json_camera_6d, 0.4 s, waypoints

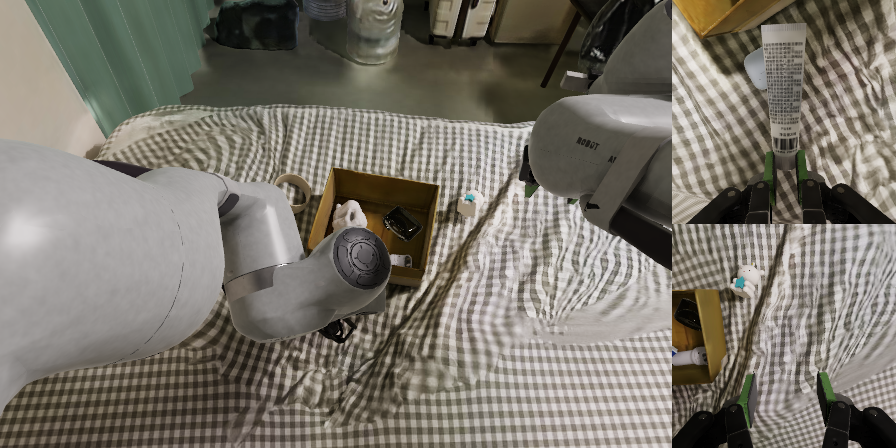R 333 -50 700, 5 37 93, 97 19 -13, 58. L -66 149 780, -27 33 90, 72 70 -4, 20. Camera 834, 0 -55 -83
{"right": {"position": [0.333, -0.050, 0.700], "rotation": [0.224, -0.909, 0.351, 0.973, 0.191, -0.128], "gripper": 0.058}, "left": {"position": [-0.066, 0.149, 0.780], "rotation": [0.641, -0.637, 0.427, 0.717, 0.696, -0.038], "gripper": 0.020}}

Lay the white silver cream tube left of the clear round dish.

{"right": {"position": [0.333, -0.050, 0.700], "rotation": [0.224, -0.909, 0.352, 0.973, 0.191, -0.126], "gripper": 0.057}, "left": {"position": [-0.143, 0.089, 0.729], "rotation": [0.482, -0.739, 0.470, 0.853, 0.519, -0.057], "gripper": 0.000}}
